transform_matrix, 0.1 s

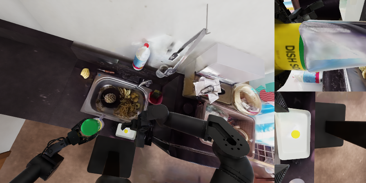R 225 -34 122, -37 21 -91, 4 98 21, 103. L 230 181 194, 70 -71 0, 71 70 1, 84. Camera 295 59 900, 28 -11 -95, 22 -96 17
right matrix: -0.930 0.036 -0.366 0.225 -0.045 0.977 0.210 -0.034 0.365 0.212 -0.906 0.122; gripper: 0.103
left matrix: 0.005 0.713 0.702 0.230 0.011 0.702 -0.713 0.181 -1.000 0.011 -0.004 0.194; gripper: 0.084

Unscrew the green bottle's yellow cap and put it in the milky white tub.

right matrix: -0.930 0.037 -0.366 0.225 -0.044 0.977 0.210 -0.034 0.365 0.212 -0.906 0.123
left matrix: -0.011 0.709 0.705 0.227 0.016 0.705 -0.709 0.181 -1.000 0.003 -0.020 0.188; gripper: 0.042
